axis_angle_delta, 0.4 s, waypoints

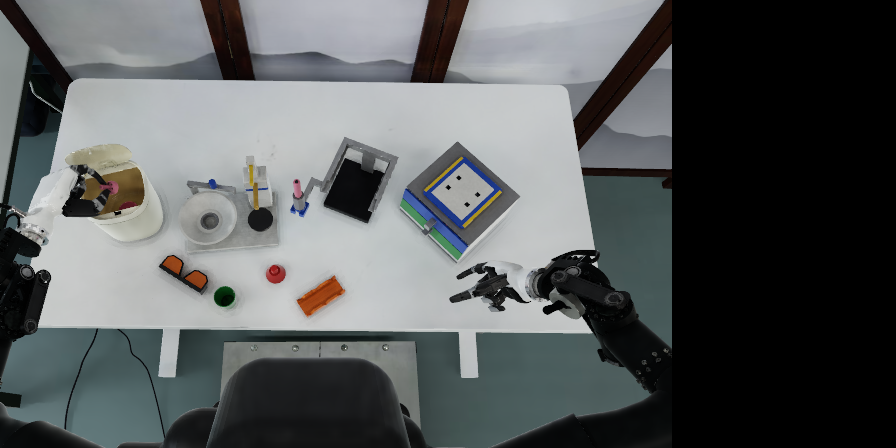R 318 -276 159, 8 95 -30, 60 -29 -75, 90, tips -54 103 180, -55 208 187, -61 125 142, -81 131 131, -100 135 121. L 516 395 177, 42 -76 -50, 91 30 29, 8, tips 44 117 193, 51 155 204, 49 121 147, 71 121 140, 92 120 134. Camera 59 -41 1165, 36 -1 -93, 0 -100 1

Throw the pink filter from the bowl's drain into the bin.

left position: 0.0 0.0 0.0; rotation: -0.19 0.90 -0.39 0.6; gripper: 3.5; thumb: 0.0 -0.7 0.1; index: 0.0 1.1 0.2
